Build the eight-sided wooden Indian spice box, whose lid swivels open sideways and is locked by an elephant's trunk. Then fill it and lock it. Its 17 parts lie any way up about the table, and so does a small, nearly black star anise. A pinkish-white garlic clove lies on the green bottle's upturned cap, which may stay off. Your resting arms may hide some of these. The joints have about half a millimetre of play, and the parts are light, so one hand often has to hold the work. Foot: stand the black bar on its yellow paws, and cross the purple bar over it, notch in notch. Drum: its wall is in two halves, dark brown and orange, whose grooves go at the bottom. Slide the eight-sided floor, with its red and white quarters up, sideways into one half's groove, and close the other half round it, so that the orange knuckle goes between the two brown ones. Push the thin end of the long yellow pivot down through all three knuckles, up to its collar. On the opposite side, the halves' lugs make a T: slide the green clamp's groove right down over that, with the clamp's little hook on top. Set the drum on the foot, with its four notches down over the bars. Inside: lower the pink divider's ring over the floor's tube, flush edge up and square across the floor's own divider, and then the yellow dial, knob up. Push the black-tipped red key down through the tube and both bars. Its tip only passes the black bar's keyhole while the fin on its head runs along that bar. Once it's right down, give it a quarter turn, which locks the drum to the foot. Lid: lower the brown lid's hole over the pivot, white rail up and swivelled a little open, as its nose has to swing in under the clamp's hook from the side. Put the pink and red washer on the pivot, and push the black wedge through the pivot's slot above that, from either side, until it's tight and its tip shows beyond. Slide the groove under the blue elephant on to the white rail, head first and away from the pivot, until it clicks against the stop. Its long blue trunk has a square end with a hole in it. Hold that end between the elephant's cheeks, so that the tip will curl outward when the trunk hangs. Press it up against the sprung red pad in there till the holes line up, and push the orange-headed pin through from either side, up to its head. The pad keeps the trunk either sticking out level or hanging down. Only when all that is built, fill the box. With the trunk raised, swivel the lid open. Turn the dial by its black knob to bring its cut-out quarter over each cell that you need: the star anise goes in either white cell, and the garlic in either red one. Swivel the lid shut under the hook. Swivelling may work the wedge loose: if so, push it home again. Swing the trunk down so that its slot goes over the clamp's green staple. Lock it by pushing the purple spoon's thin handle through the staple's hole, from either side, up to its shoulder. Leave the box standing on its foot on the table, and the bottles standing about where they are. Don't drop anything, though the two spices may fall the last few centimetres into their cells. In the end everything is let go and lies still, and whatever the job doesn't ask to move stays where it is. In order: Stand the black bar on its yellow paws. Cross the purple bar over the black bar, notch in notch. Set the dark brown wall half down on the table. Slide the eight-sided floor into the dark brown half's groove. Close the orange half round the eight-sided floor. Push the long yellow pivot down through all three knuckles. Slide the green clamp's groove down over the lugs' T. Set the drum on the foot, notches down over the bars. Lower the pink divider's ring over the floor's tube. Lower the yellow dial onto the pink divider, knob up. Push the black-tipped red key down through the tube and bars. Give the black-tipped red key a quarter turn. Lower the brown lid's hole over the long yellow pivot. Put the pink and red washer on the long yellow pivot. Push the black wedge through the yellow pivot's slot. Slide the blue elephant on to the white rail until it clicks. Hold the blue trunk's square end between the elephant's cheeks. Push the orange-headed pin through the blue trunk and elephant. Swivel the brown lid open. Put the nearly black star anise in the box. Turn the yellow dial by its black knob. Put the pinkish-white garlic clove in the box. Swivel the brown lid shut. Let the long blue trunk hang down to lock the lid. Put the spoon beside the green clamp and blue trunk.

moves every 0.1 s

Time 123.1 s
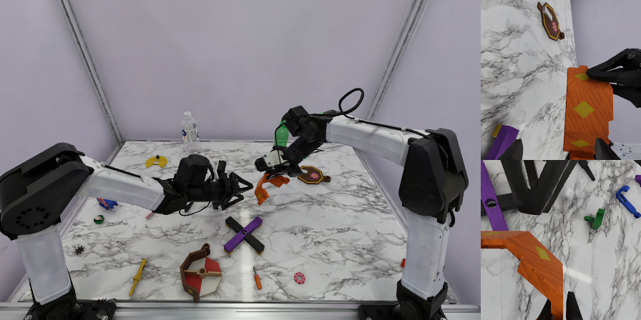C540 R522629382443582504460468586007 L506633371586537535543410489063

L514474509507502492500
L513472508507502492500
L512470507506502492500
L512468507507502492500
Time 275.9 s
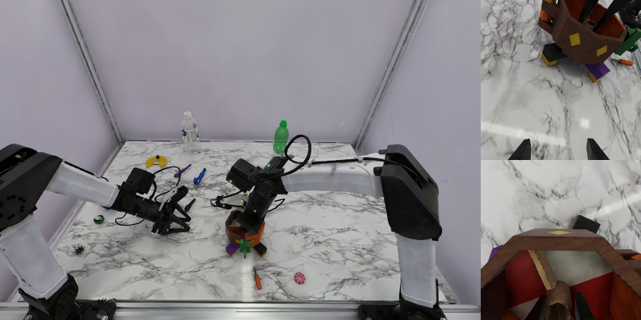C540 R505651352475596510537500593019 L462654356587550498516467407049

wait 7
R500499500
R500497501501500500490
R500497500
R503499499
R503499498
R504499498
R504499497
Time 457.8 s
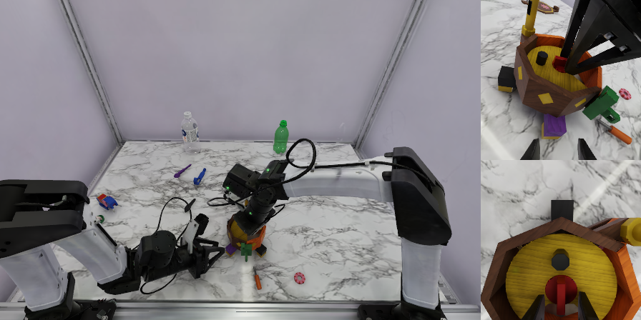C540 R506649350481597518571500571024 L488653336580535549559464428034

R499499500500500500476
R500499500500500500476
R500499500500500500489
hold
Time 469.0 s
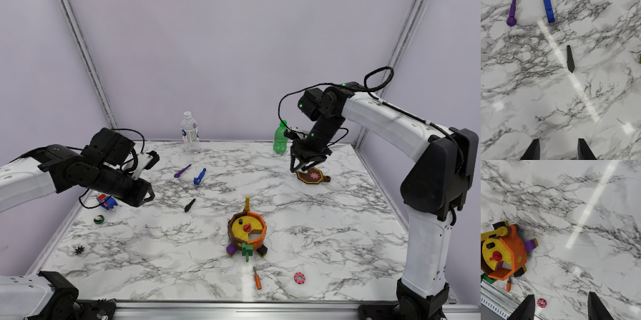C540 R545619381470595503588526540039 L437624359524585548588501453034

R520496512494529502500
R518497514494530502500
R518500516494530502500
R517502518494530502500
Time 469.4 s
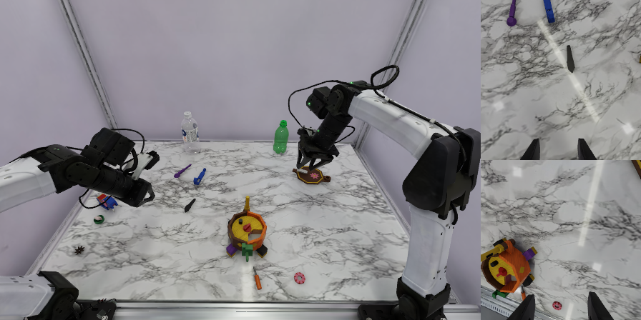C540 R550619384470595504595529513039 L437624359524585548588501453034

R516505520494529502500
R515508523494529502500
R515512525494529501500
R514515528493529501500
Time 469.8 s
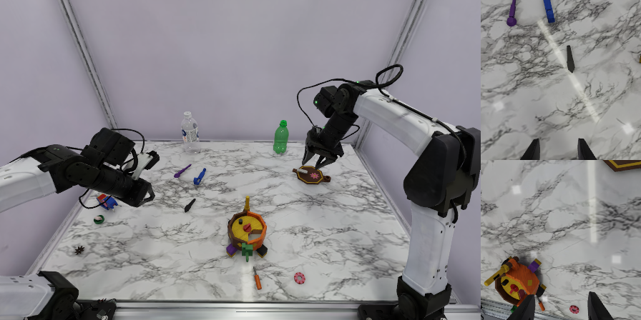C540 R555620388471595506594530485039 L437624359524585548588501453034

R515517529493529501500
R515517529493529502500
R517517527494529502500
R517517527494529502500
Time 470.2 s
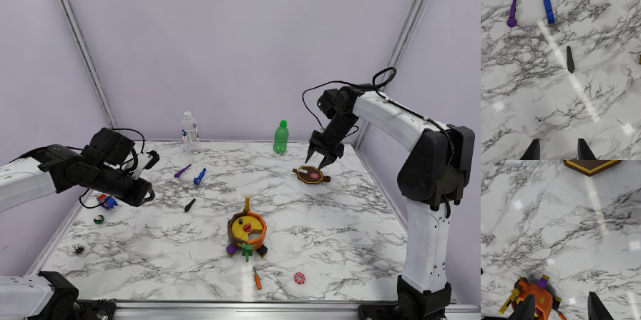C540 R560624394471596507586529458039 L437624359524584548588501453034

R517517527494529502500
R517519527494529502500
R518519527494529502500
R519519526494530502500
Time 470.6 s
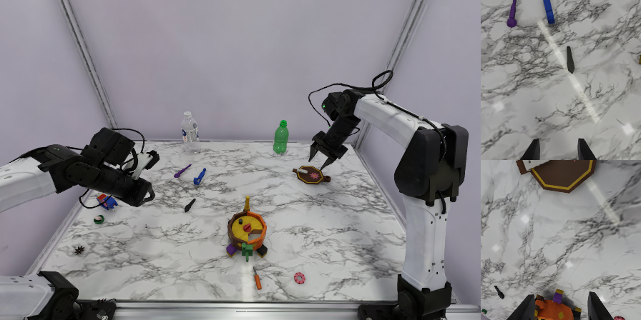C540 R565629399472596507571526435039 L437624359524584548588501453034

R520519526494530502500
R520519525494530502500
R521520525494529502500
R521520524493529502500
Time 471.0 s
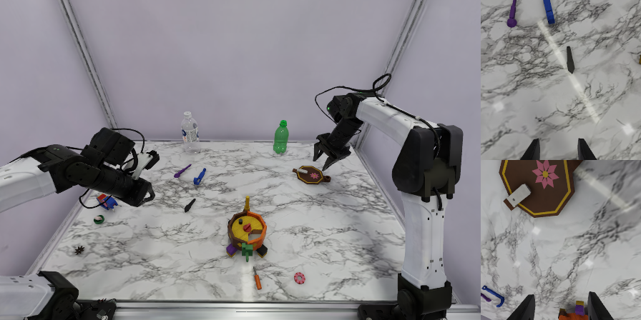C540 R571633404473596508550522416039 L437624359524584548588501453034

R522520523493529502500
R523520522493529502500
R523521520493529502500
R524521520494529502500
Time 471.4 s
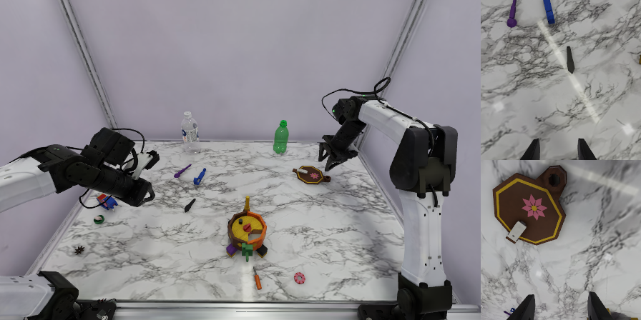C540 R577638409473596509525516405039 L437624359524584548588501453034

R524522519494530502500
R524522519494530502500
R525523518493530502500
R526525517493529502500
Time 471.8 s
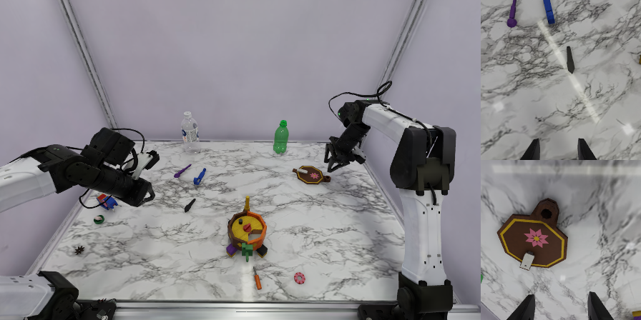C540 R584643412474596510498510401039 L437624359524584548588501453034

R525524516493528502500
R523521514494525501500
R520518513495522501500
R515517511496517501500
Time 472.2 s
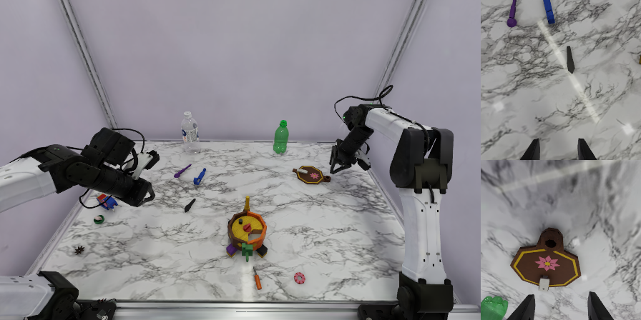C540 R589647415474596511475504403039 L437624359524584548588501453034

R512517509497513500500
R510517508498510500500
R508517507498508500500
R509519506497508500500
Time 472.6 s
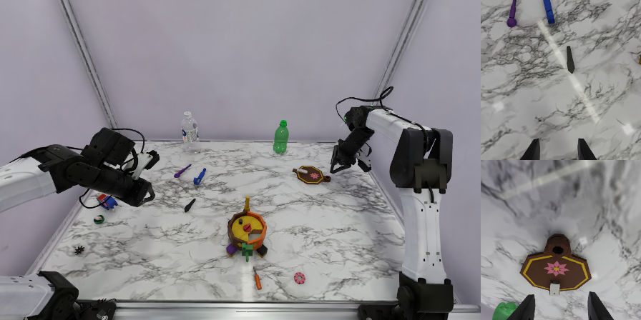C540 R590649417474596513467504406039 L437624359524584548588501453034

R509522504496508500500
R509522503496507499500
R508519502496505499500
R506516500497503499500
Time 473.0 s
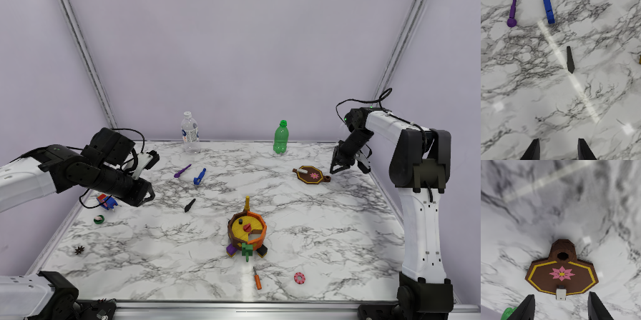C540 R591651418475596513462503407039 L437624359524584548588501453034

R506515499497502499500
R506514499497502499500
R506515498496502499500
R506514498496501499500
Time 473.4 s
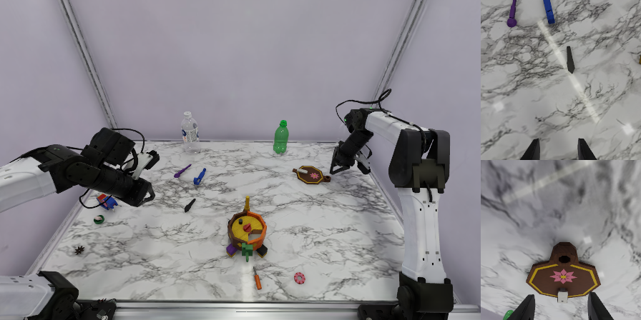C540 R592652418475596513461502408039 L437624359524584548588501453034

R505511498497501499500
R503504499
R500497500
R499496501
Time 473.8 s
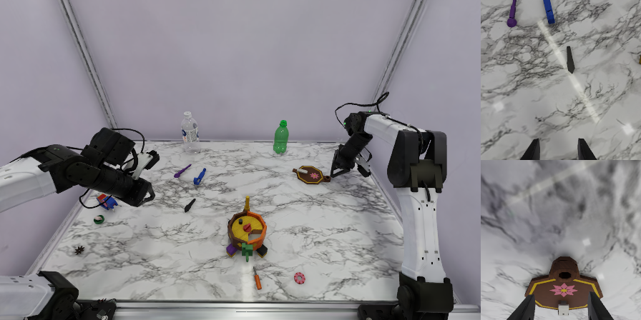C540 R593655418476596511461500408039 L437624359524584548588501453034

R499496500
R499496500
R499496500
R499496500
R499497500
R499497500
R499496500
R499497500
R496505500
R494511499
R493514499
R494510502
